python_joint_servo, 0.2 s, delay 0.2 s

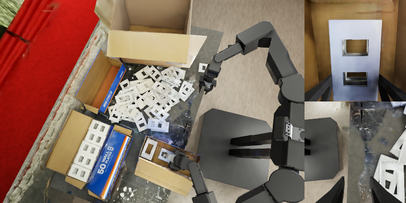R joints -64 65 86 -101 -58 44 31, 345 -225 134, 5 57 -82, 100 -10 -1, 36. L joints 51 -43 -82 102 75 51 -55, 431 212 37, 26 -4 -97, -13 -99 0, 67. Camera 554 203 1263, 7 -25 -97, -97 -25 -1
right.servo_j([-1.113, 1.127, 1.510, -1.763, -1.007, 0.764, 0.539])
right.gripper.move(0.036)
left.servo_j([0.892, -0.751, -1.429, 1.772, 1.304, 0.886, -0.952])
left.gripper.move(0.067)

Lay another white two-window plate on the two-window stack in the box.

right.gripper.move(0.035)
left.gripper.move(0.082)
